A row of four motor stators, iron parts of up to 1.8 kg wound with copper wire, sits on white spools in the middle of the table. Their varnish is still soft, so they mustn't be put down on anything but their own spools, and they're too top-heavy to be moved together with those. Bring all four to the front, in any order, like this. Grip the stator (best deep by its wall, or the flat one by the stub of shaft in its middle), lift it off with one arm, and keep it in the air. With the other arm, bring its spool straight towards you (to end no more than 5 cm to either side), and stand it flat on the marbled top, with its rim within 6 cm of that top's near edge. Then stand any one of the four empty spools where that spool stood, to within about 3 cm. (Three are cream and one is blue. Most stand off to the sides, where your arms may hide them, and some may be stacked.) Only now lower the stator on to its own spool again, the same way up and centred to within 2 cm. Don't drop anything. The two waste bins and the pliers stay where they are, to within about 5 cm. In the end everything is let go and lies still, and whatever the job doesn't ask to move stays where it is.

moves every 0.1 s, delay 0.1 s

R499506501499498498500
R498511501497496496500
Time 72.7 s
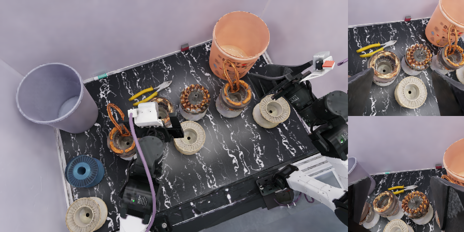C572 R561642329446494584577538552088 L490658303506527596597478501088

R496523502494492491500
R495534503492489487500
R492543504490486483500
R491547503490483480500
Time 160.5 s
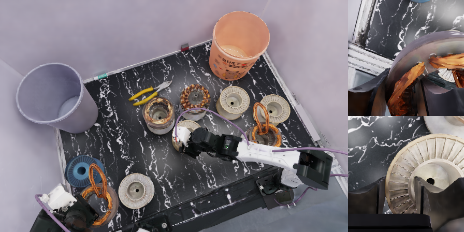C572 R509740292428568516523501597038 L425708231471590532574500568036

R500483500
R500474500
R497465501
R497468501501499504490
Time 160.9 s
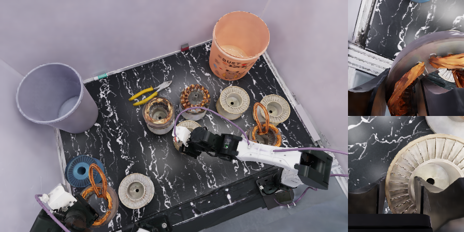C572 R509738292431571515523501597038 L425708231471590532574500568036

R498474501502500504490
R499479501502500505490
R499480501502500505490
R497478501502499506490
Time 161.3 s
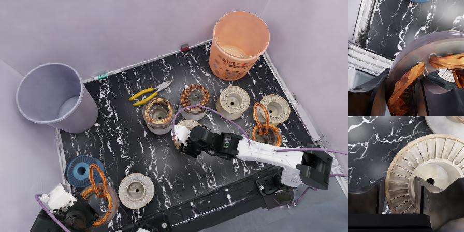C572 R510737291432572515523501597038 L425708231471590532574500568036

R496477501502499507490
R496478502502499506490
R496482502502500505490
R496490501501500504490
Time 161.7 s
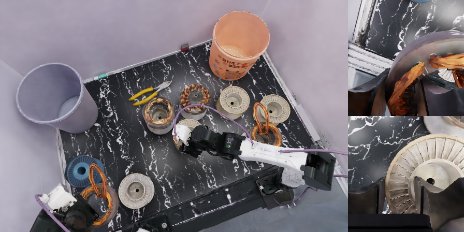C572 R509732291429569516523501597038 L425708231471590532574500568036

R497498500
R498502501
R498502501
R498502500
R499502500
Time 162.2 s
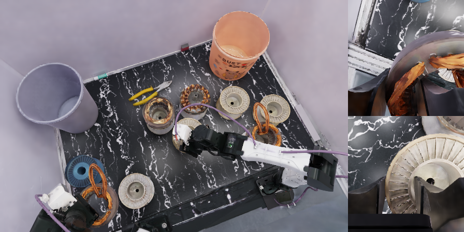C572 R509731292428568516522501597038 L425708231471590532574500568036

R499503500
R500503500
R501504500
R502505500
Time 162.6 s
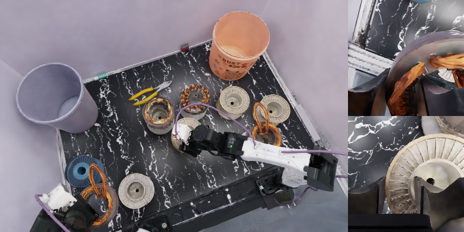C572 R508731292427567516522501597038 L425708231471590532574500568036

R502505499
R498501491500499498490
R494497482
R486491474500498498490
R479484467500497499490
R475480470
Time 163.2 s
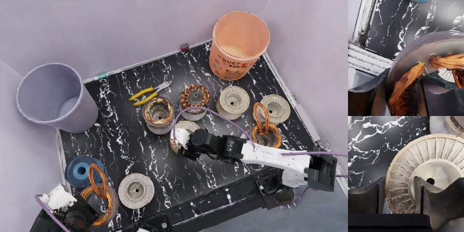C572 R505728285426566512517501599038 L425708231471590532574500568036

R471483476500500499490
R470489481500501497490
R468493483500501496490
R477497489500501496490
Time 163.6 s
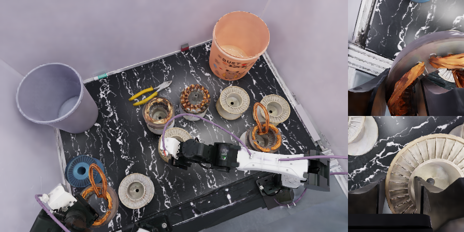C572 R493721277423563509512501599038 L425708231471590532574500568036

R475495492500501497490
R473493495500501498490
R464489495500500499490
R471493495
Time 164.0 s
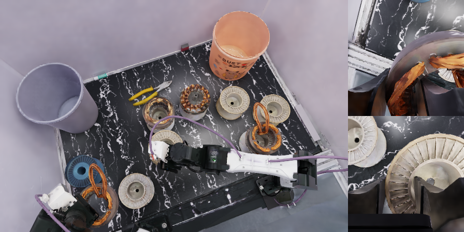C572 R483716275421561508510501599038 L425708231471590532574500568036

R472494496500499498490
R471495499500498498490
R466494501500498499490
R463502504500497499490
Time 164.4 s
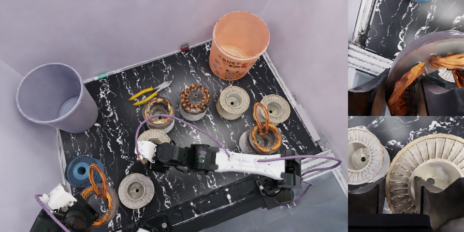C572 R472712275419558507509500600038 L425708231471590532574500568036

R464512507500496498490
R465519509500495497490
R471530512500496496490
R477538517500497496490
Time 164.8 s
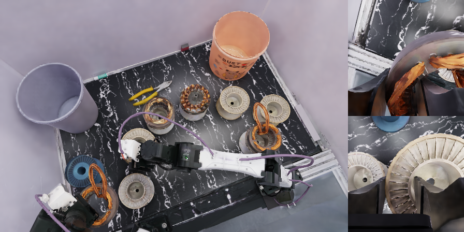C572 R458716276418557503504501600038 L425708231471590532574500568036

R481542521501498496490
R486532518501498497490
R483529516
R481527514
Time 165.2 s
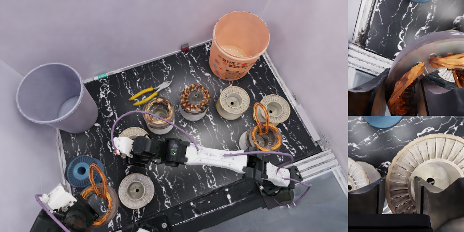C572 R455729281421562502504502600038 L425708231471590532574500568036

R478525513502498502490
R479526512502499502490
R483526510
R487519508
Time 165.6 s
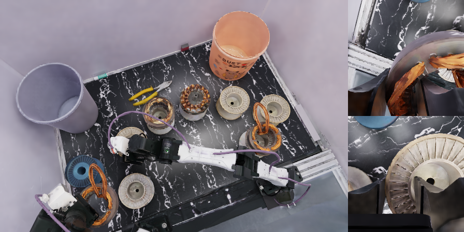C572 R450738283421562501503502600038 L425708231471590532574500568036

R488512506
R491505506501499503523
R494505505501499502523
R496506505501499501522
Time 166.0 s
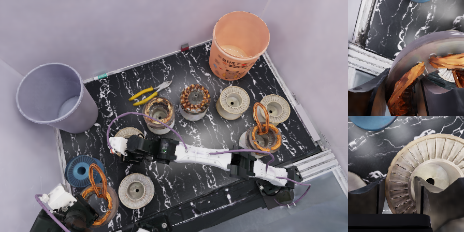C572 R447737283419559501502501600058 L425708231471590532574500568036

R499509504
R501511504
R502512504500500497500
R502512503500500497500
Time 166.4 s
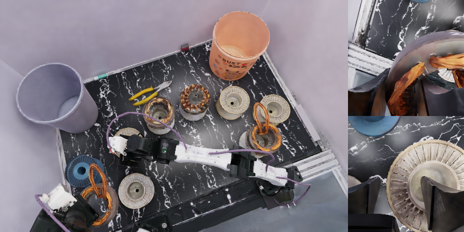C572 R447737284418558501502500600059 L425708231471590532574500568036

R504506502
R506497500499500498500
R508482499499500500500
R511471499499500501500
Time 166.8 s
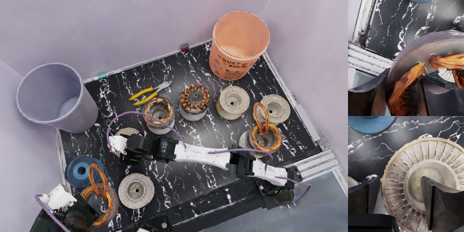C572 R447739285419558501502500600059 L425708231471590532574500568036

R512465499500500502500
R514460498
R513461497
R511465496
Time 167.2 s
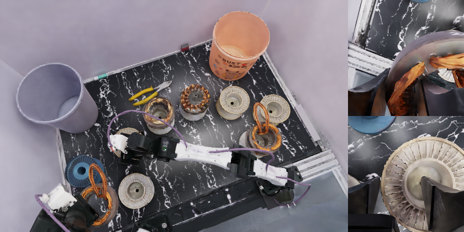C572 R448735285418557501502500600059 L425708231471590532574500568036

R510474497
R510482497
R510484497
R509483497
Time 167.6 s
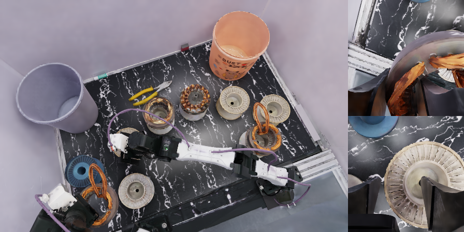C572 R448733285418557501502500600059 L425708231471590532574500568036

R508483497
R505483498
R503489498
R501498499
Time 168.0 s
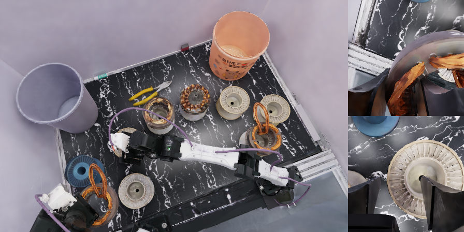C572 R450727285417556501502500600059 L425708231471590532574500568036

R500507499
R499509499
R499509500
R499508500
R499508500
R499508500
R499508500
R499508500
R499508500
R505500502499502499500
R511493505499503498500
R521482509499506497500 L505503502
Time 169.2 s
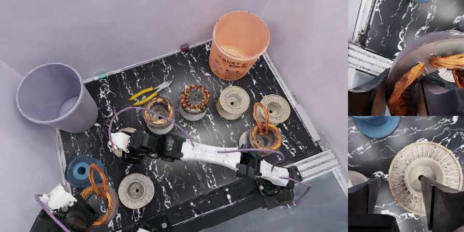C572 R451728284418558501502500600059 L425708231471590532574500568036

R529466514500508497500 L510507504500498500490
R532452517500509499500 L513509504
R536439522501511501495 L520515506500495500490
R538437524501512501495 L523517506499493500490
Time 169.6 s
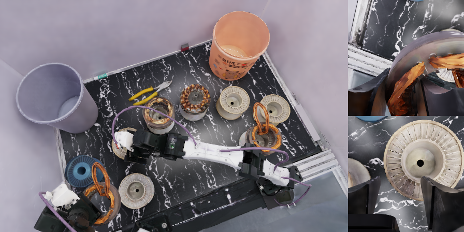C572 R458726287422563503505501600059 L428710232473591532574499567036

R542445525501512500500 L524519508499491501490
R534460519500510499500 L517514506500491501490
R536470520500510497500 L514515505500490501490
R538473522499510497500 L513516506501489502490
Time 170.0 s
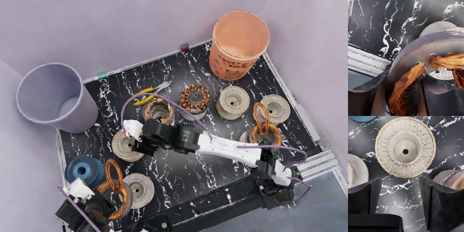C572 R468715293424564510513501599055 L438716235474592529573499569036

R544473525499511496500 L517520508500488503490
R537471522500510498500 L514516507500490503490
R536468524501510500494 L513515506501489502490
R536472525501510500494 L510515506501488503490
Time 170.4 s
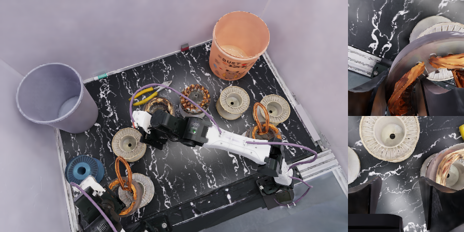C572 R477712300428567514520501598054 L445721236475593527572499570036

R541477529500510498500 L512518507501487504490
R534479525500509499500 L509515507501490504490
R534481528500509499500 L505511507502490504490
R534485527500508499500 L499508507503489505490
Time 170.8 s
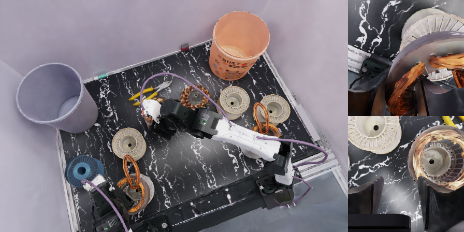C572 R486710308431570519528501596050 L452726237476594523569500573036

R537487530500508498500 L498508507502490506490
R531485524501507499500 L497507507502492506490
R531485526501506500500 L495504506503494506490
R530487525501505500500 L490501505503494506490
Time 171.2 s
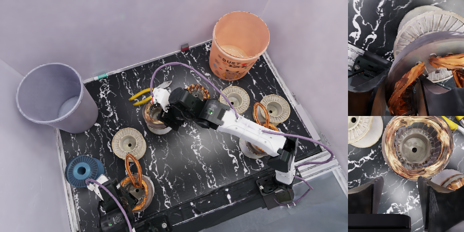C572 R494712318436573524536502593050 L454728238475594521565500576036

R534489529501505499500 L488499505503495507490
R528487523501504500500 L489499505503496507490
R529488524501504500494 L489499505503497507490
R530489523501504500494 L490499505503497506490
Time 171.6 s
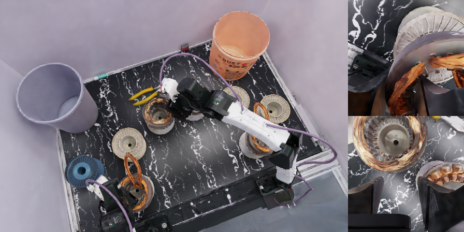C572 R502713327439575527542502591048 L453728238472594521562501578036

R533490527501504499495 L492499505503498505490
R528488521502503500500 L495499504502499503490
R528488521502503500500 L497499503
R524489516501502500500 L499499502
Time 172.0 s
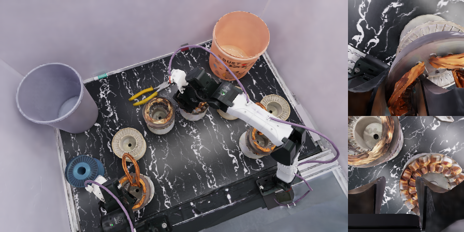C572 R510715336443577529547502588044 L451728238468592522561502579036

R523488515501502500500
R521488513501502500500
R519488512
R513488506
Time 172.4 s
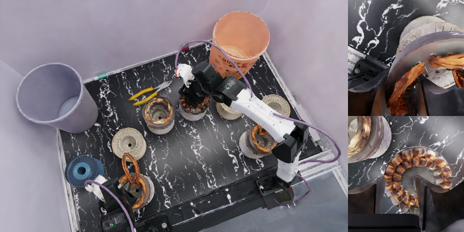C572 R516716341445578530550502587044 L451728239468592522561502579036

R510488504501500501500
R509489503
R510489504501501501500
R511489506
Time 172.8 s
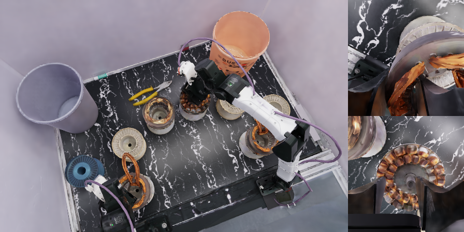C572 R518716343445578530550502586044 L451728239468592522561502579036

R511490506
R511491505501501500500
R509491503
R506491500
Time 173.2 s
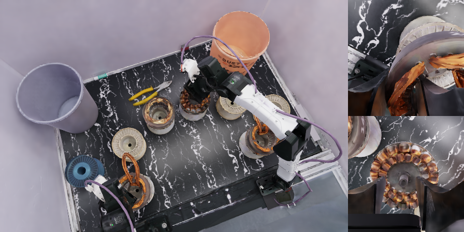C572 R520716345446578531552502586044 L451728239468592522561502579036

R504490499
R503490499
R503490499
R503490499
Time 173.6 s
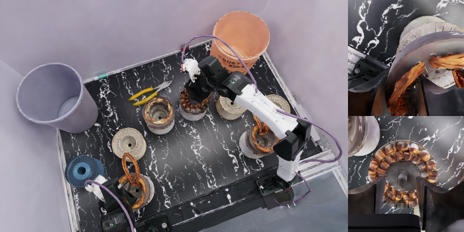C572 R521716345446578531552502586044 L451728239468592522561502579036

R503490500
R502489500
R501489500
R501489500
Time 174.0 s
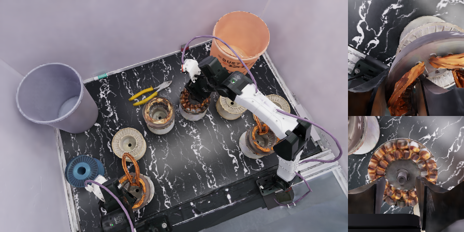C572 R521716344447579530552502586044 L451728239468592522561502579036

R500489501502500502500
R499491501
R499495501
R498499501
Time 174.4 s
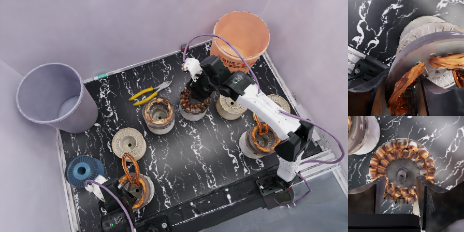C572 R521714345446578532552501586044 L451728239468592522561502579036

hold
hold
hold
hold
R499502500
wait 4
L500504501
L500509502
L500515503
L500522503
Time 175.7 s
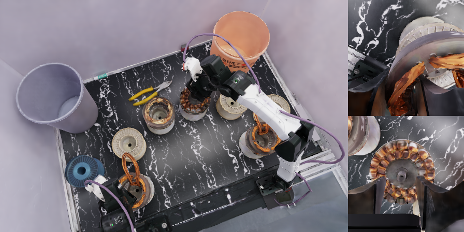C572 R521713345445577532552501586044 L451729239468592523561502579036

L501522502
L500519501
L500513502
L499511502
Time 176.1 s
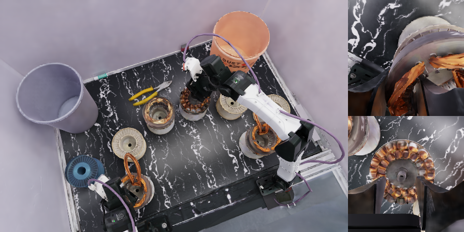C572 R521713345445577532552501586044 L451735239468592522562503579036

L499508502501499500523
L499506501500499500523
L500505499500500500522
L502513487491500499500
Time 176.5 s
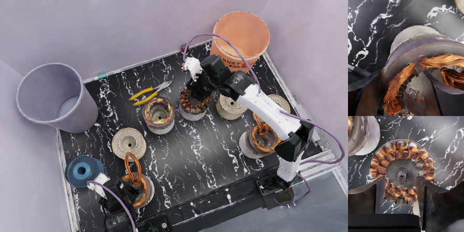C572 R521713345445577532552501586044 L450732245465588534561494579058

L504519481486501497500
L504520481486501497500
L504519481487501497500
L504509481489501499500
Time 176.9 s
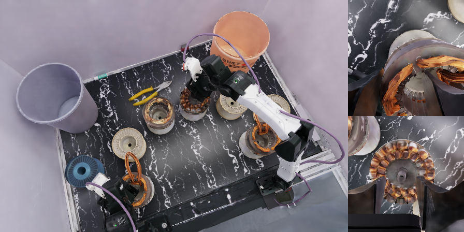C572 R521713345445577532552501586044 L450732245466588533560494579059

L504499482491501500500
L504481482494501503500
L504465483496500505500
L502451485498499508500
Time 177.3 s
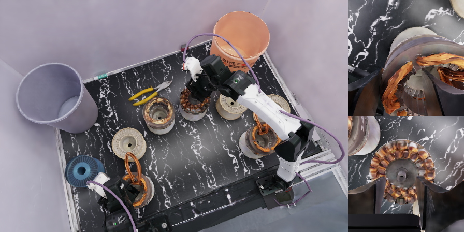C572 R521713345445577532552501586044 L451729244466588532562496578059

L500447486500498509500
L499456485500497508500
L497468482497496507500
L497487478493496505500
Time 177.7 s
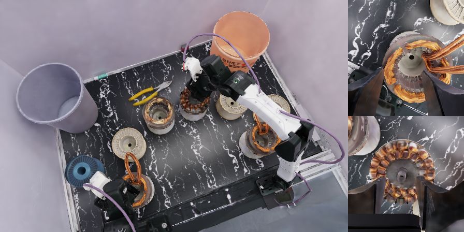C572 R521713345445577532552501586044 L452713246460582541564493577059

L497497478491496504500
L496501480492497503500
L496501481492497503500
L496501483493497503500
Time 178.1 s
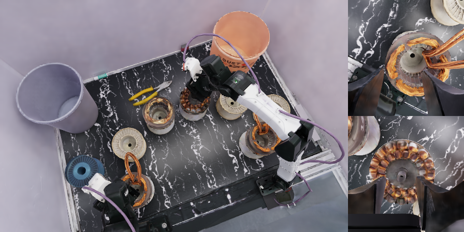C572 R521714345446578532552501586044 L452711245459582540563494577059

L496501483493498503500
L496501485494498502500
L498500489496499502500
L499500493497499501500
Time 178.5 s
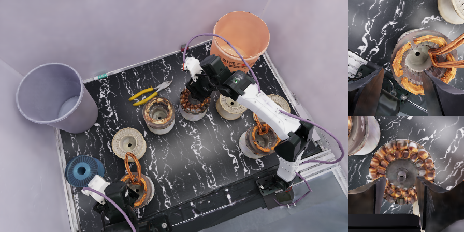C572 R521714345446578532552501586044 L451711241457583535562499579059

L499500497
hold
hold
hold
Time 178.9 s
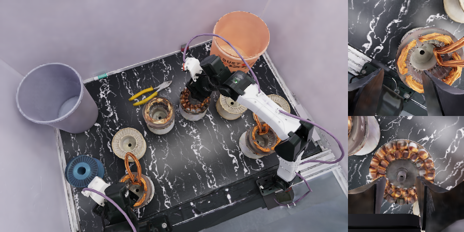C572 R521713345445577532552501586044 L451711240456583533561501579059

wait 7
R500505500
R501511499499500498500
R501519499498500496500
R503529498497500494500
R504533498496500493500
R505535498496501493500
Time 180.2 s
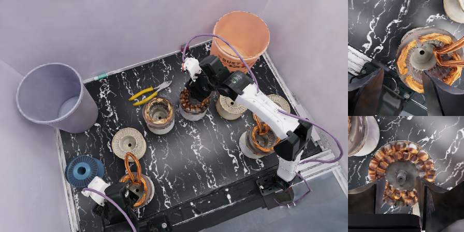C572 R521717345446579531552501586044 L451711240456583533561501579059

R505530498497501493500
R505525498498500494500
R504522498498500495500
R504521498498500495500
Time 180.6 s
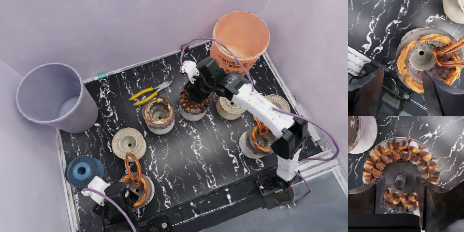C572 R521722345448581529552502586044 L451711240456583534561501579059

R505519497498500495488
R505517497499500495488
R505514497499500495491
R505513497499500496500
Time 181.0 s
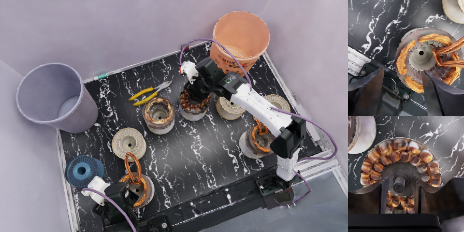C572 R521723345449581528552503586032 L451711240456583534561500579059

R505513497499500496500
R505512497499500496500
R505511497500500496468
R503508498500500497468
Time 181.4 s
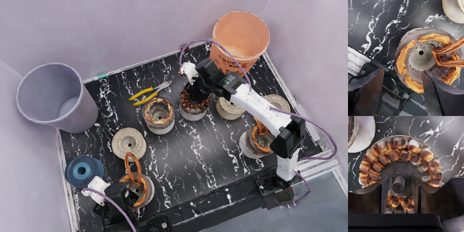C572 R521725345450582528552503585021 L451711240456583534561500579059

R503507497499500497480
R505507499499500497485
R505507499499500497485
R505507499499500497485
R505501499
R505496499
R505487499
R505478499
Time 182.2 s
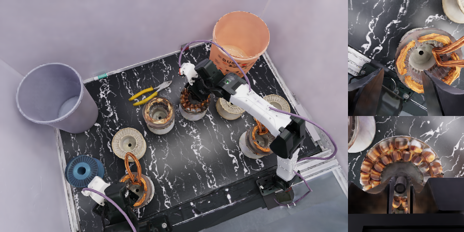C572 R521725345451582528551502586016 L451711240456583534561500579059

R505473499
R505468499
R505468499
R505468499502502503490
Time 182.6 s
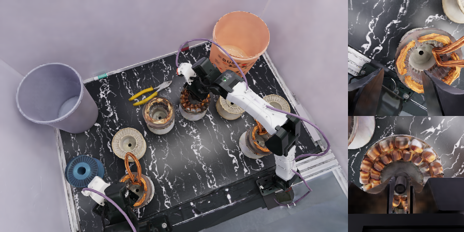C572 R521725345454585525550502587016 L451711240456583534561500579059

R505468499503502504490
R504468499503502504490
R504468499503502504490
R504468499503502504490
R504468499503502504490
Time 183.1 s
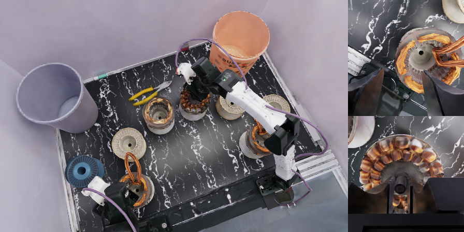C572 R521725344455586524550502587016 L451711240456583534561500579059

R502469499503502504490
R497469502504501506490
R493469504506501508490
R489470508507500509490
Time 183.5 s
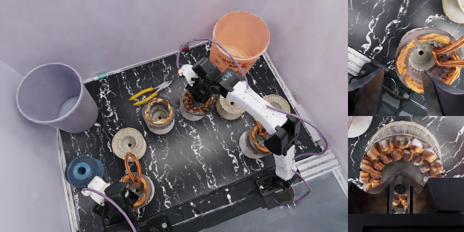C572 R525725341461590521552503585016 L451711240456583534561500579059

R486471511509499510490
R487471511509499510490
R488475510508499509490
R490479508507499508490
